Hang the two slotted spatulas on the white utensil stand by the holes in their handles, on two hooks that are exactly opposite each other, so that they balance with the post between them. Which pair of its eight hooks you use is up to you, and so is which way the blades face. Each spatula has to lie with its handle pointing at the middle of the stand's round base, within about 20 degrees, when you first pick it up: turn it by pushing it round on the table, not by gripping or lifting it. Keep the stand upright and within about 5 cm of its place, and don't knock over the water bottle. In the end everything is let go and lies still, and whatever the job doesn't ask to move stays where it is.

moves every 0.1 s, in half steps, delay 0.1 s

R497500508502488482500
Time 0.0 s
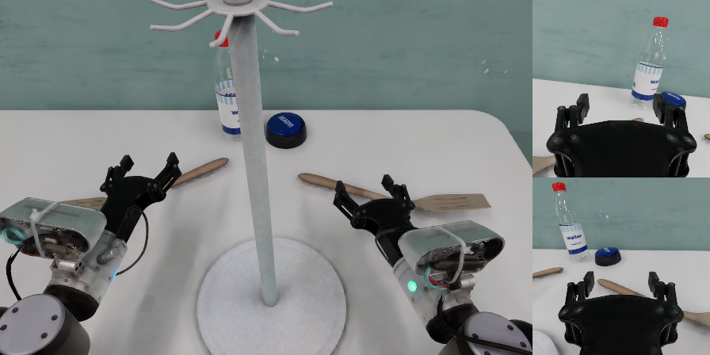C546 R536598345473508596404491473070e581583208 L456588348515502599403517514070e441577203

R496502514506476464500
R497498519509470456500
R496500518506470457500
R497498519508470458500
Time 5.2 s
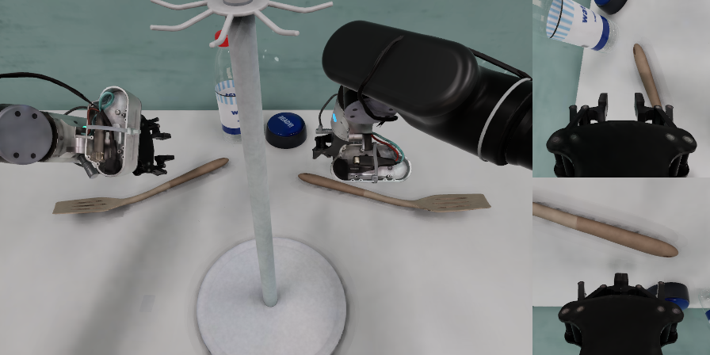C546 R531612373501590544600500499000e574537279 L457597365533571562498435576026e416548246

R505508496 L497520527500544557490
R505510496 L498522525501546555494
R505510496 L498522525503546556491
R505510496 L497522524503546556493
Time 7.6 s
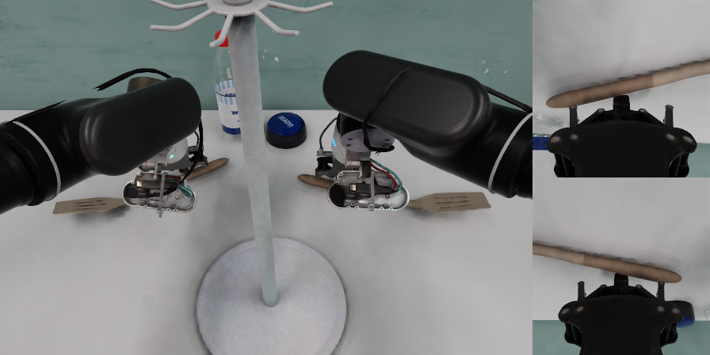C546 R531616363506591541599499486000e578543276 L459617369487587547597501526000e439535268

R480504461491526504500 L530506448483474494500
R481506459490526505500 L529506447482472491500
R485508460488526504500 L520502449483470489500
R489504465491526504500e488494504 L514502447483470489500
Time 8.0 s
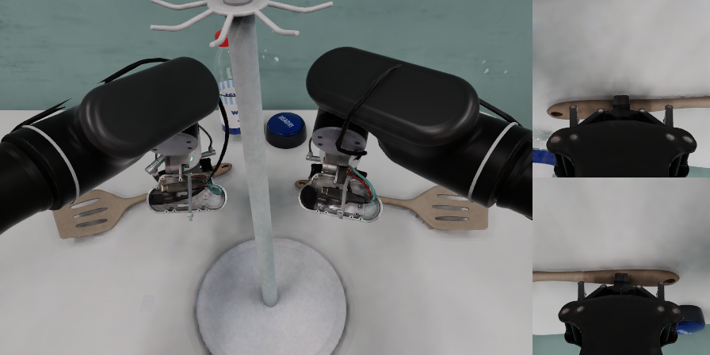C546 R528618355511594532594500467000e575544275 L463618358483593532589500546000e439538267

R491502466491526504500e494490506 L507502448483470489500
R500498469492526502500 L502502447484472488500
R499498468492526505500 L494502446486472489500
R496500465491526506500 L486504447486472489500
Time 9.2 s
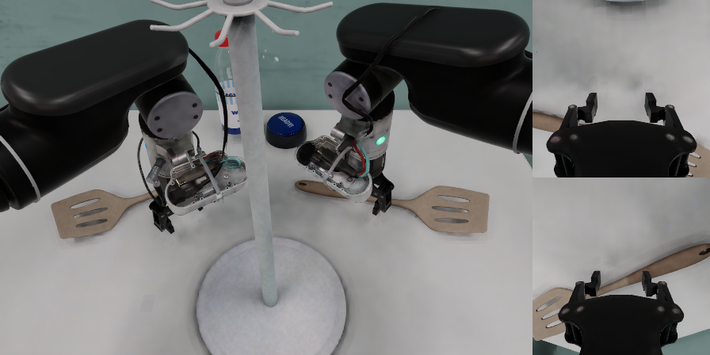C546 R543612350515598514569500428066e582530280 L465613339487598512564499576065e431535265

R542498512499514502500 L502498485
R534498510498512503500e510478504 L503500488497496501500e491476506
R531498510498512503500e508474505 L506500487498494499500e494472510
R546496517501510498500 L497498493501494503500
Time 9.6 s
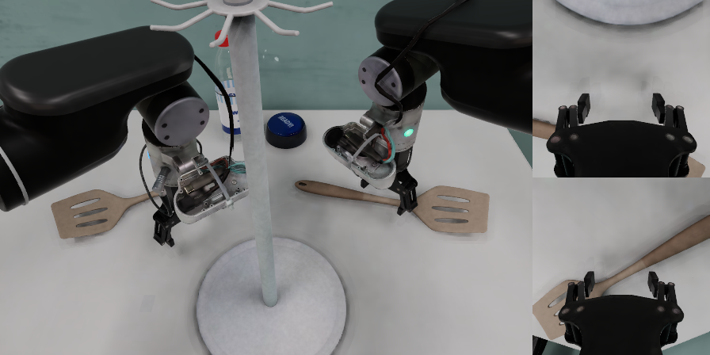C546 R552613352514598511561500421069e585528280 L466613336486598511561500579068e429532266

R531498510500508500500 L499500490
R516500505 L503500492
R505506503 L502508497e497474508
R500512500e492484505 L499514497e500470512
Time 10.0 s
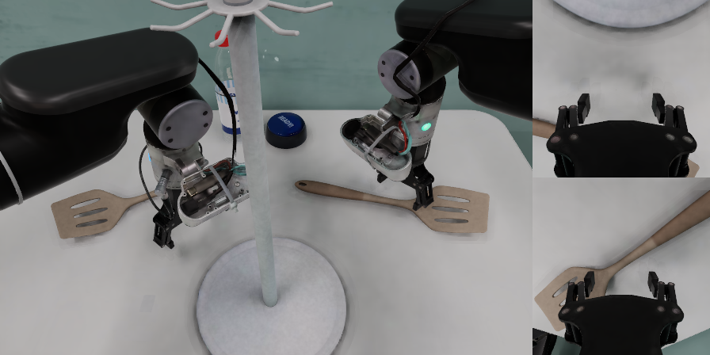C546 R555613353514598510559500419069e586527280 L467614335487599510560500580068e428530266

R498516499e491484506 L491512504
R508506505 L497508501
R502506504 L500510500
R496510502 L500514500e505480508
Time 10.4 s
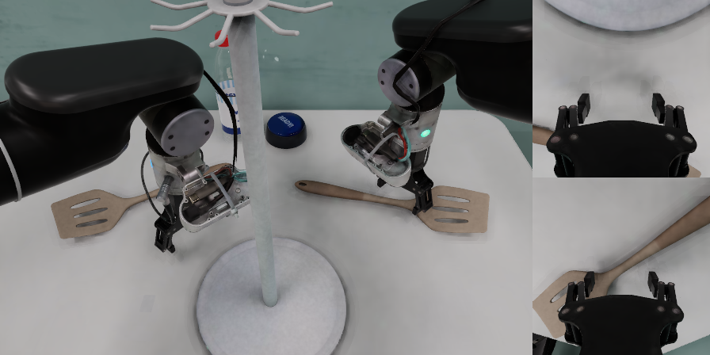C546 R555615353514598510559500419069e585525281 L466616335486598511560500580068e429527268

R497514501 L498514499e505476510
R498508499e493492503 L493502503
Re495488504
R502496504
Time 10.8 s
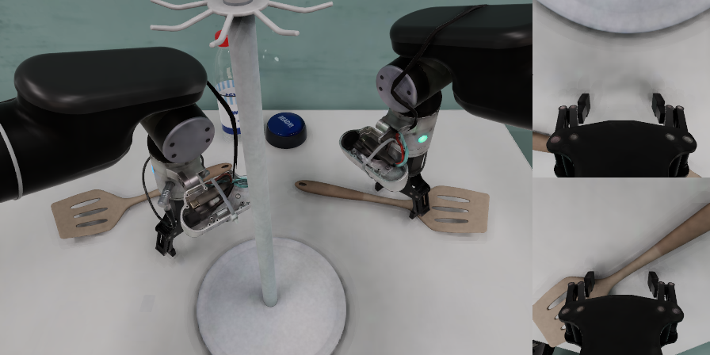C546 R555617353514599510559500419069e584525281 L466618335486598510560500580068e430525269

R498498503
R496498502
R496498502
hold
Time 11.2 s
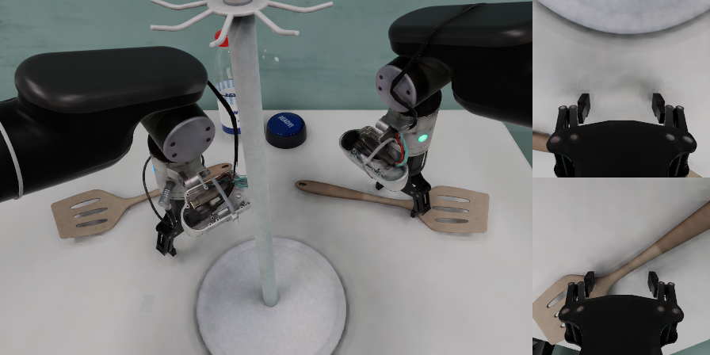C546 R555617353514598510559500419069e583525281 L466617335486598510560500580068e430525269

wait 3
L500506500
L500512500
L498514499
L498512499
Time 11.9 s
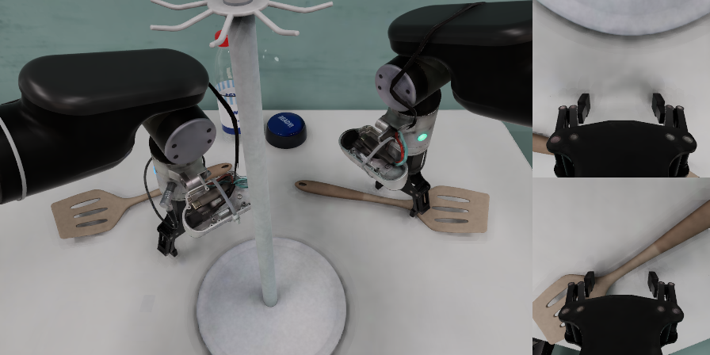C546 R555617353514598510559500419069e583525281 L466619335486598510560500580068e430525269

L498510499e506484506
L501510498e506480509
L493506503
L494508501
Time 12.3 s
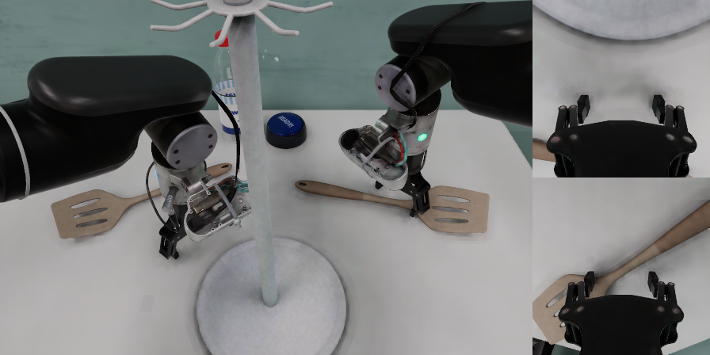C546 R555617353514598510559500419069e583525281 L467620335486598510560500580069e431523270

L500500500
L500500500
hold
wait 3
R490500501502504501500 L494480517502514501460
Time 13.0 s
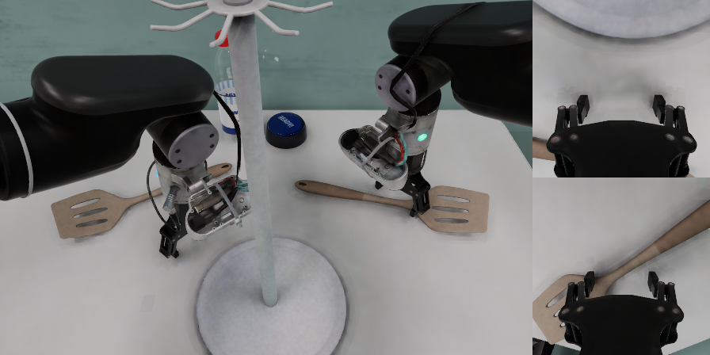C546 R555617353514598510559500419069e583525281 L467620335486598511560500580070e432522270

R480500502504506500500 L487460536506526501460
R474502500504506500500 L483460550511532502460
R472504499504506500500 L482472548511534505461
R484506499 L483482546511536505472
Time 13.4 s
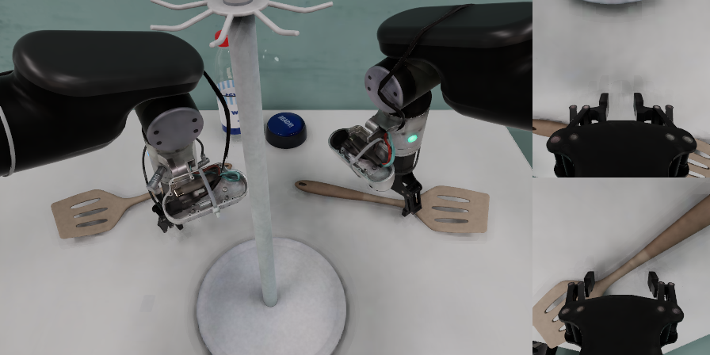C546 R550617354515598513555503416069e581524281 L464613345488597520579497561006e431519271

R491510499e493492503 L480484547510536504488
R500508504502500501500e491490504 L478486546508536505500
R509502513504500498500 L479486548510536504500
R508500517504500498500 L483490546510538504500
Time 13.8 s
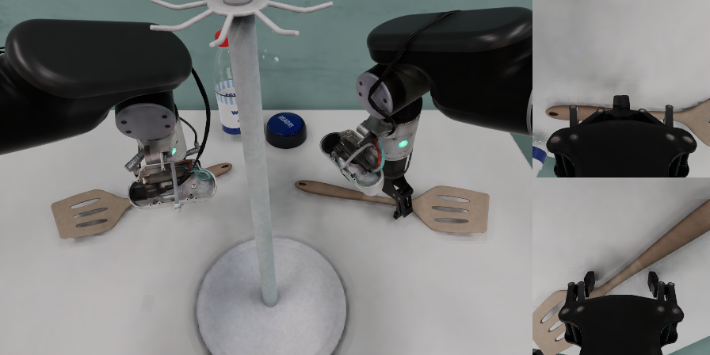C546 R550618355514598514554504416069e580524282 L462611353492596528591496540000e431516271

R505500518506500499500 L480494547508536505500
R505500518 L483500546508536505500
R507502519504500498500 L482502548510536504500
R509502520507500497500 L480502547510536504500
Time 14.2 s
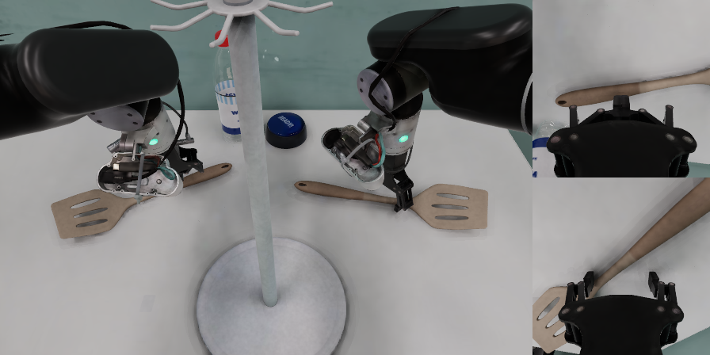C546 R550618358514598517555506416070e578524282 L459611363498593536599497513000e433515272

R509504520507498497500 L478502546510536506500
R509504520506498499500 L481506538508530505500
R500500500500500500500 L500500500500500500500
R500500500500500500500 L500500500500500500500
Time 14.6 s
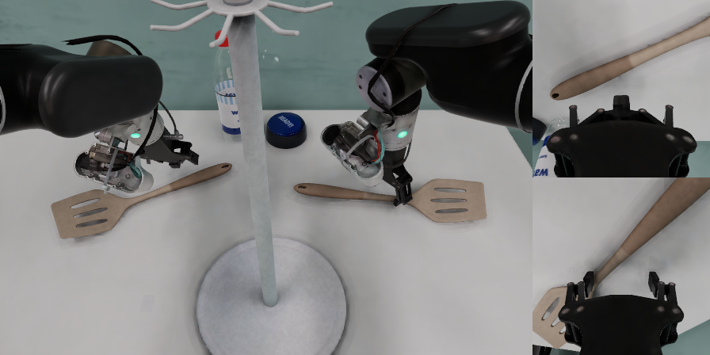C546 R550617360515597518555507417070e577524282 L456611368502591540600499497000e436516273

L511498505501510498500
R502500504 L495500508
L499500502
hold
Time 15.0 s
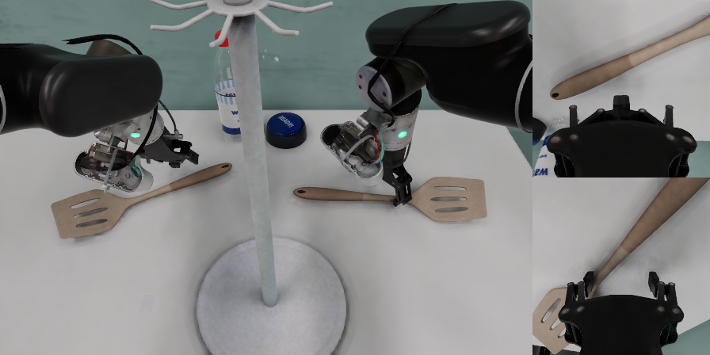C546 R550617360514597518556507417070e577524282 L457611370504591541600499494000e437516273

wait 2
R499500494 L493508507502504501500
R496498488 L488514516503510502500
R479498484497504501500 L487518513502506504500
R466498483494508501500 L493520507
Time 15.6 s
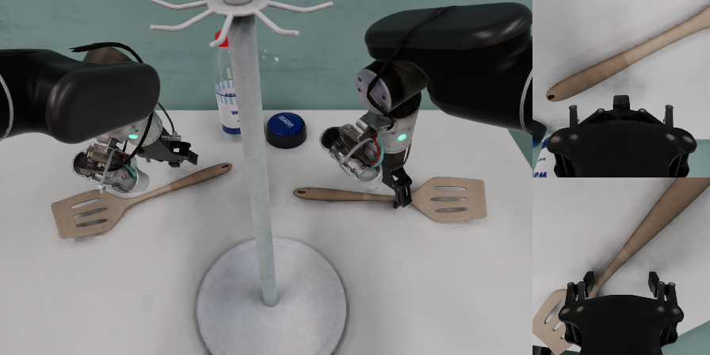C546 R548617358515597517554507416070e577524282 L455613372504591542599500490000e439518273

R457500482495508504500 L499518502
R465504485496506502500 L498516499
R472504487494506501500 L500512500
R478502491496504502500 L502510501
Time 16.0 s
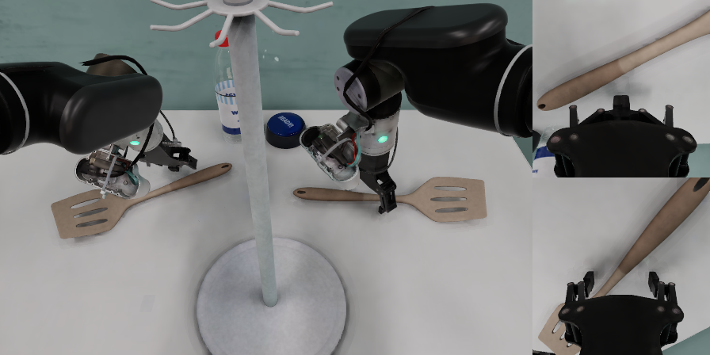C546 R541617355514598514550505414070e573524282 L455616372504591542599500490000e441520273

R485500493497504501500e485492502 L500508500
R485502493e483490501 L497508501
R488500497501502498500 L500508500
R488500497500504500500 L502508501
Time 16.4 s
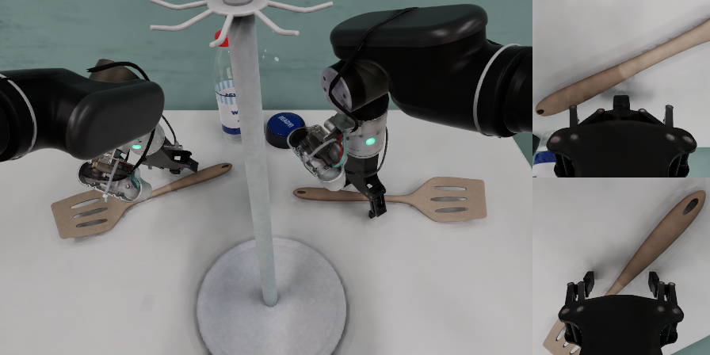C546 R539618354514598513548504412070e570524282 L455618372504591542599500490000e442522273

R484500495497504501500 L502508501
R490502494 L499506502
R495502497
hold
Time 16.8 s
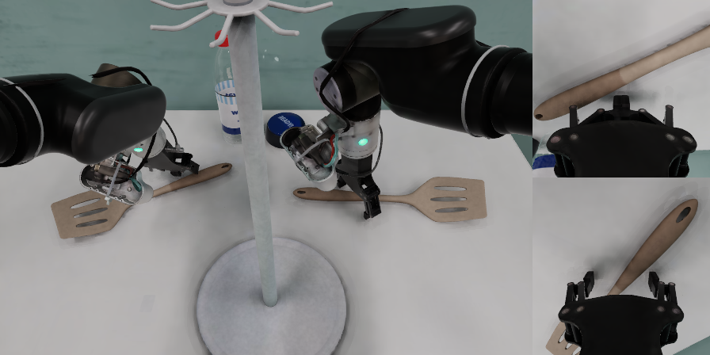C546 R537618354514598512547504412070e568524282 L455619372504591542599500490000e443523273

R498500496
R496500495
hold
hold
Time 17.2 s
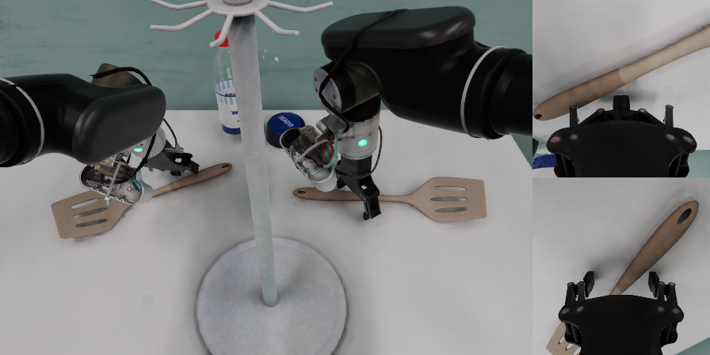C546 R537618353514598511547503412070e568524282 L455619372504591542599500490000e443523273

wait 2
R500502500
R500506500
R500508500
R500510500
R500510500
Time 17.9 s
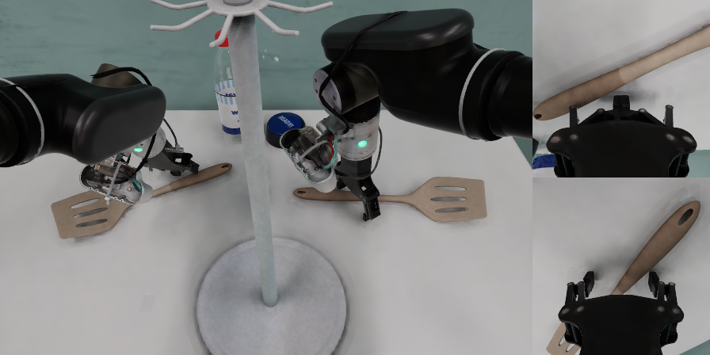C546 R537619353514598511546503411070e567525282 L455619372504591542599500490000e443523273

R500510500
R500510500
R500500500
R500500500
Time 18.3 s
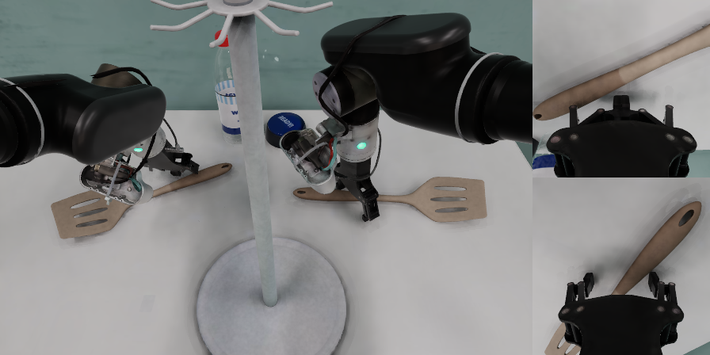C546 R537620353514598511546504411070e567526282 L455619372504591542599500490000e443523273

hold
hold
hold
hold
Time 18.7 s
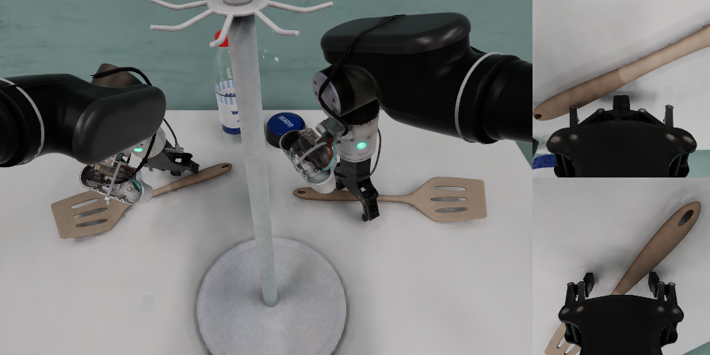C546 R537619354514598511546504411070e567525282 L455619372504591542599500490000e442522273

R500498493 L505500492
R500496488 L509500482
R502496482498498499500 L516496475494496499500
R502498478 L520496472489492498500
R504500474497496498500 L521496471488486497500
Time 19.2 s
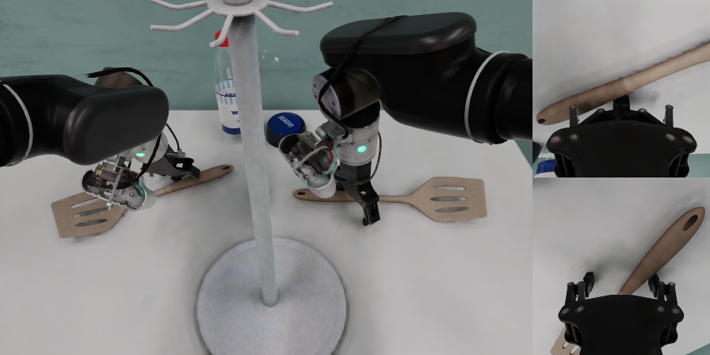C546 R537619349514598510547502412070e571524282 L457619367502592538600500494000e440520273

R504502474495492497500 L517498468487484499500
R509502475497492498500 L514498466487480499500
R510500476498494499500 L514500466487478499500
R516500482500494500500e525472502 L513500464483474497500
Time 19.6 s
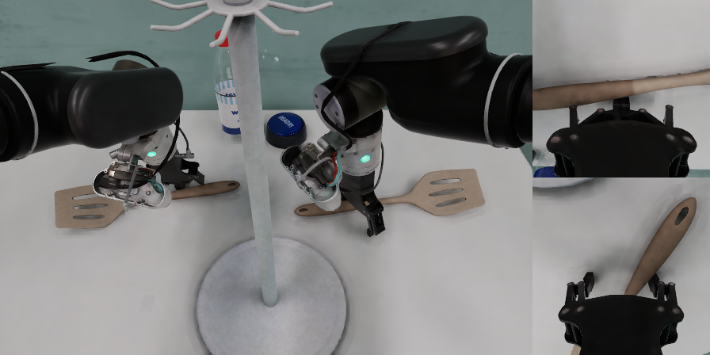C546 R538619345515598509551500414070e575522283 L459619361497595530600500508000e439520273

R520500484500492500500e525470502 L509502463483470497500
R531496491502490497500 L507502467489468495500
R530498493501488498500 L503502464492466497500
R518498497500492500500 L503504473494480499500
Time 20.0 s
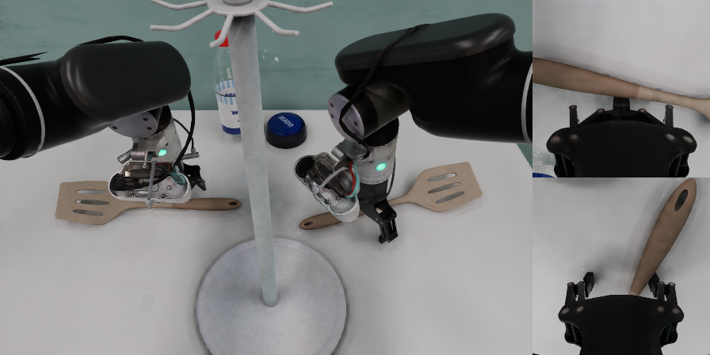C546 R542619342514598510557500418070e580518282 L459618354493597521595500532000e439521273

R515500498500492500500 L503506476497486498500
R517498499500490500500 L501506472498480499500
R520500498500492500500 L500506469497480498500
R513500501e504484500 L502506478497490498500
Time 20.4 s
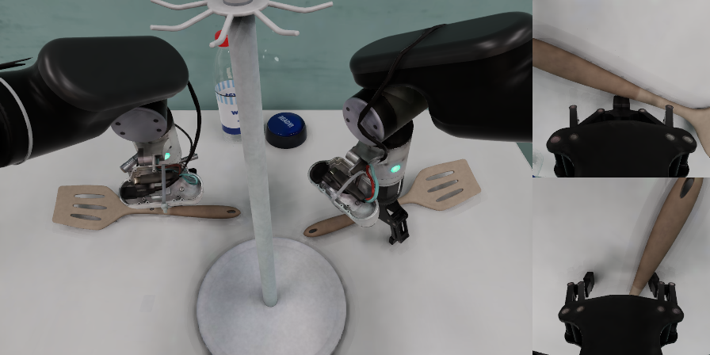C546 R545619341513599510561500421070e583516282 L459618351491598520590500544000e435521272

R509500501500496500500e500482500 L500508481498492499500
R513498501501494498500 L497508479498488499500
R513498501501494498500 L496508476496486500500
R514500500501494498500 L494508475496486500500
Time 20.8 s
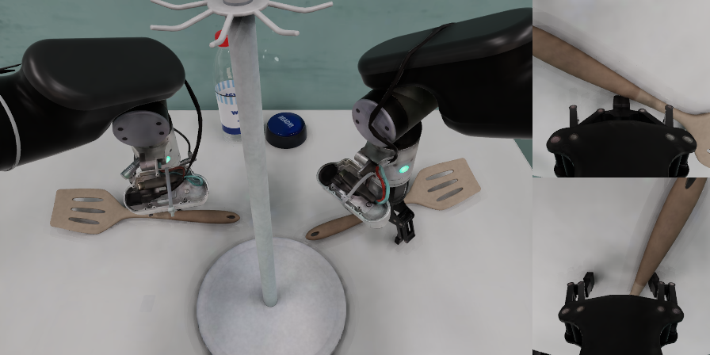C546 R547619341513598511564500424070e584515282 L458618349489598519585499552000e432521271

R512500500500494500500 L495508478498488499500
R509500501 L496508483
R505498503 L499508487
R503498502 L500508488
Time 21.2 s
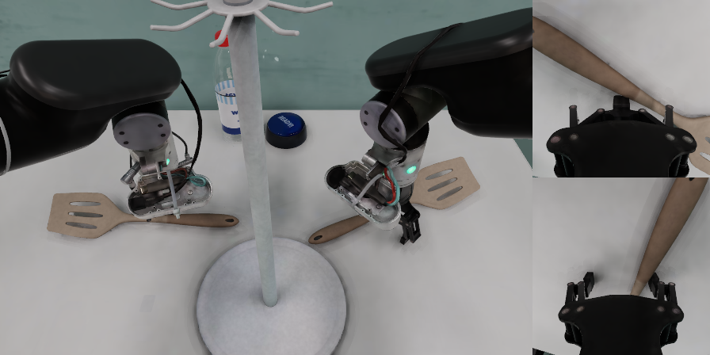C546 R548619341513599511566499425070e585514282 L458618348489597519583498556000e431521270

R503500502 L500508488
R503500502 L500508488
L500508488
L499508490
L499508490
L499508490
L499508490
R487498499499500502500 L499502494
R473498495497502505500 L498496499
R454500483495502508500 L499482502494492499500
R448502477492502509500 L502470504493482496500
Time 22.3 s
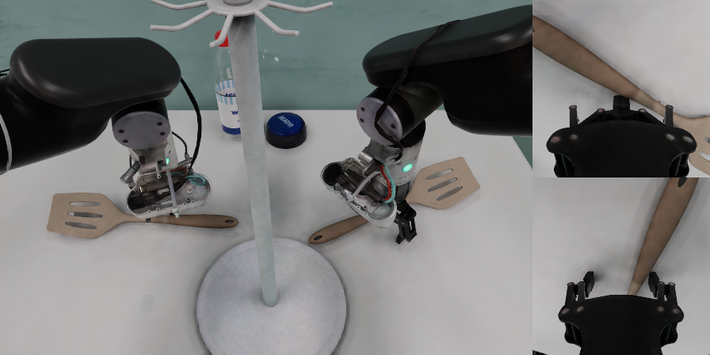C546 R543619340510599509565500424070e583515282 L457616347489598515581500559000e432521271

R444502472491502511500 L515472502495476492540
R445502475492502509500 L526484493495472492540
R446502473492502509500 L534494484494470491540
R444502472491502511500 L539498480492468490540
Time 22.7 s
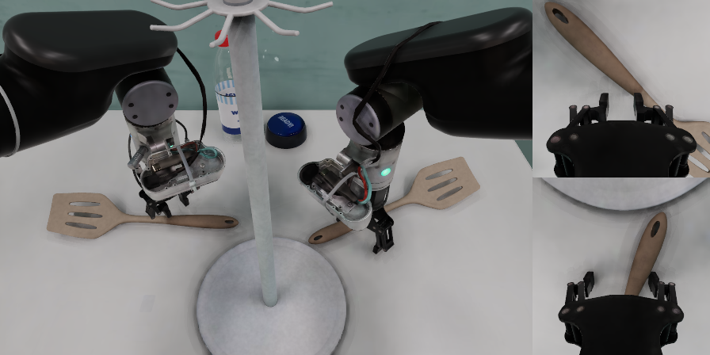C546 R534619336504600504564500423070e582516282 L462614345491599510569499573040e434521271

R470502476494500506500 L540498478492468490529
R494502480 L543498480492470490516
R512500481500496500500e514482500 L538502481492470490500e516494505
R521500485500494500500e518478497 L531504484494472491500e515490507
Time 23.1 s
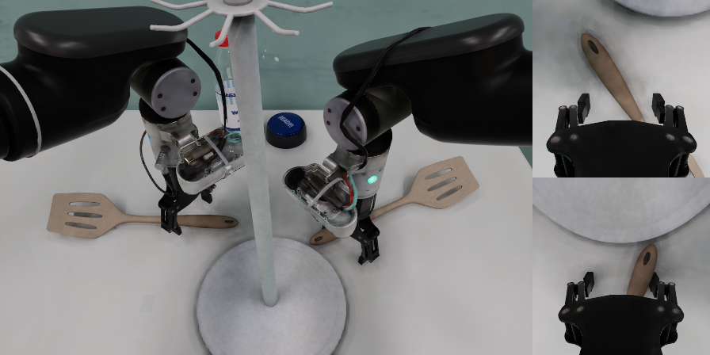C546 R531620332501600502565501424070e582515282 L471614340498600502548499588068e437523272

R529500488498492499500 L508514495497482498500
R526500488498492499500 L503526499498490499500
R525500490500494500500 L500532493
R522500491500494500500 L499530490
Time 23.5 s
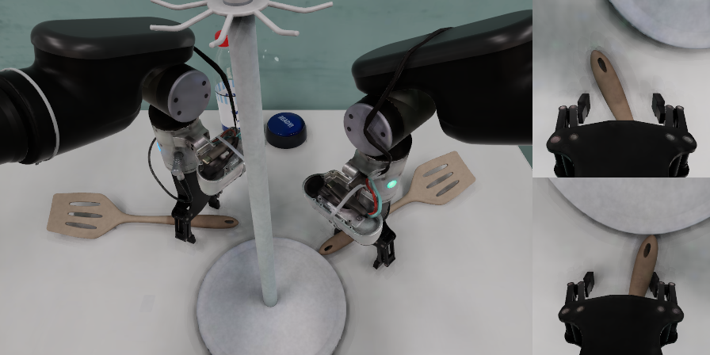C546 R537620330501600502569500427070e586513282 L471619340499600501541500591068e438523272

R514500492 L498516480
R503500495 L498506470498504499500
L496500462498512499500e461474494
L493498458500516500500e459468493
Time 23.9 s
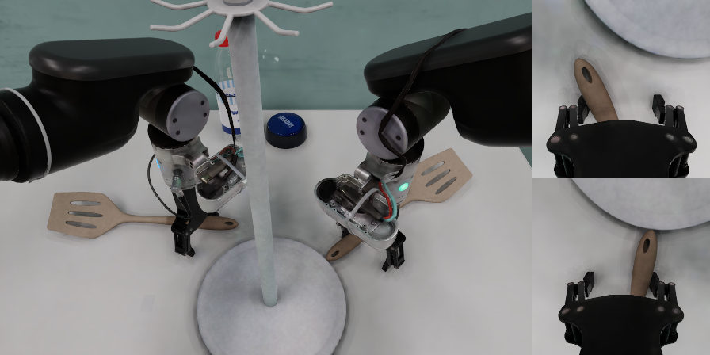C546 R538620329502600501569500428070e588512281 L471620334499600501545500589068e433522271

L485498455501518503500
L486498458500516500500
L482498468498514499500
L477498476500512500500
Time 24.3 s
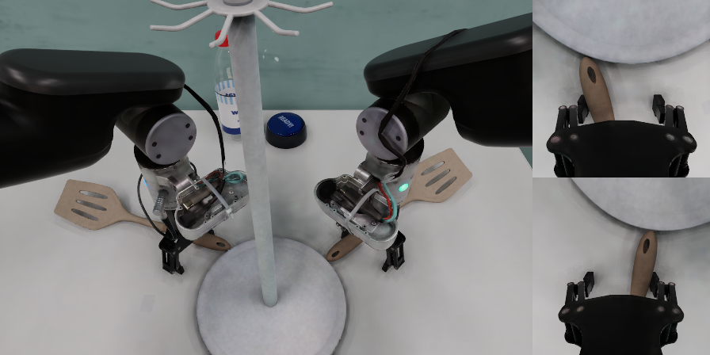C546 R538620329502600501570500428070e588512281 L467620327499600501554500584068e427519269

L485498486500508500500
L487500487497506501500e491482499
L486500489498506499500e491480499
L482498487499508502500
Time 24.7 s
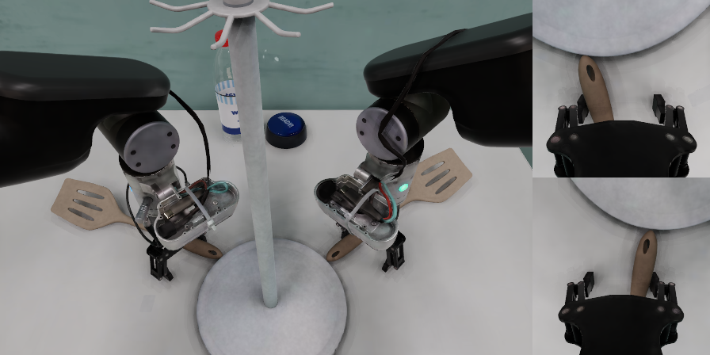C546 R538620329502600501570500428070e588512281 L465620325499600501558500582069e424517268

L488498490
L490498494500504500500
L488500493500504500500
L485500493500506500500
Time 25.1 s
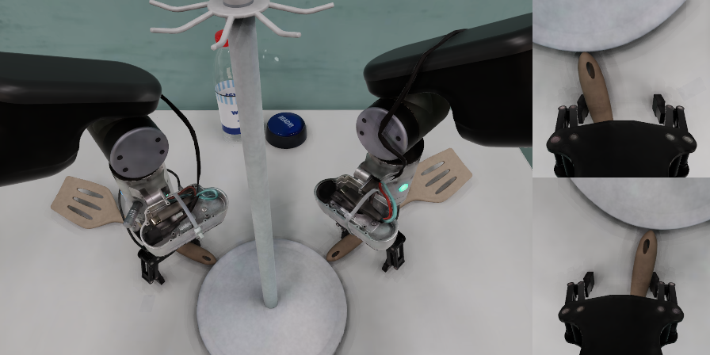C546 R538620329502600501570500428070e588512281 L462620324499600501561500580069e422515267

L488498493
L492498495
hold
hold
